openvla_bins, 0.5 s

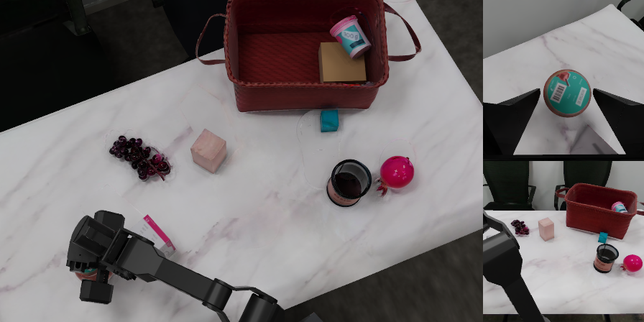R -327 212 1347, -58 19 79, 11 -95 30, 86. Camera 1453, 0 -30 -95

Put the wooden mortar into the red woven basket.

126 129 130 128 128 127 86
